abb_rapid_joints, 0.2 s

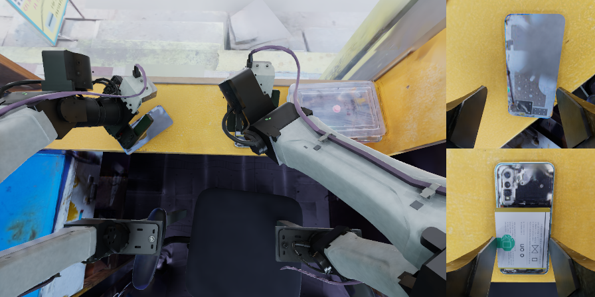R joints 36 94 52 -18 20 31, 310 -69 46, 58 1 -81, 0 -100 -1, 64. L joints 3 84 46 -30 19 50, 292 235 50, 36 -30 -88, -76 -64 -9, 86. Camera 108 -19 578, 22 3 -97, 4 -100 -2
T_ROB_R: MoveAbsJ [36.4,94.3,52.1,-17.5,19.9,31.4], vmax, fine, tool0;
T_ROB_R: g_MoveTo 63.5;
T_ROB_L: MoveAbsJ [2.9,84.3,46.0,-30.2,18.8,50.4], vmax, fine, tool0;
T_ROB_L: g_MoveTo 86.4;

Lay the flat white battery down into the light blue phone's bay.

T_ROB_R: g_MoveTo 22.6;
T_ROB_L: MoveAbsJ [2.9,84.5,45.9,-30.4,18.7,50.2], vmax, fine, tool0;
T_ROB_L: g_MoveTo 87.0;
